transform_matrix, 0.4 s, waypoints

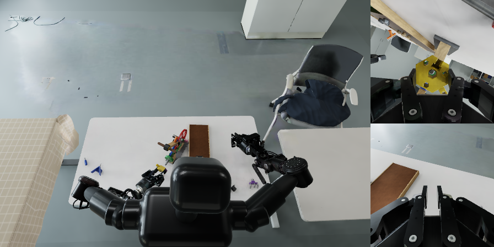R 496 -297 170, 80 33 -50, 38 -92 1, 19. L 297 138 88, 76 -59 -26, 45 78 -44, 53. Camera -134 13 1267, 54 -1 -84, 1 -100 2
right matrix: 0.460 0.382 0.801 0.496 0.196 -0.924 0.328 -0.297 0.866 0.006 -0.500 0.170; gripper: 0.019
left matrix: -0.464 0.453 0.761 0.297 -0.215 0.776 -0.593 0.138 -0.859 -0.439 -0.263 0.088; gripper: 0.053

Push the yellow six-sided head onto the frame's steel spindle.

right matrix: 0.461 0.383 0.801 0.496 0.197 -0.924 0.329 -0.297 0.865 0.006 -0.501 0.170; gripper: 0.018
left matrix: -0.452 0.404 0.795 0.309 -0.308 0.766 -0.564 0.125 -0.837 -0.500 -0.222 0.089; gripper: 0.012
